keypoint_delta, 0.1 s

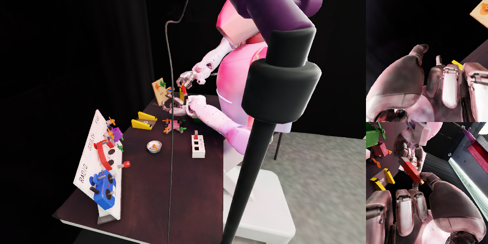R 1 368 966, -17 29 -94, 85 -43 -29, 13, tips -47 -78 196, -45 -99 196, -28 -75 101, -8 -76 93, 11 -84 84. L -103 408 859, -64 -40 66, -44 89 12, 36, tips -50 73 196, -48 119 196, -28 79 96, -7 80 91, 13 87 82. Camera 597, 0 55 83, 100 0 0

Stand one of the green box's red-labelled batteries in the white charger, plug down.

R491508501498485496486487499t500500500i500500500m500500500 L500500500502496499498504500t500500500i500500500
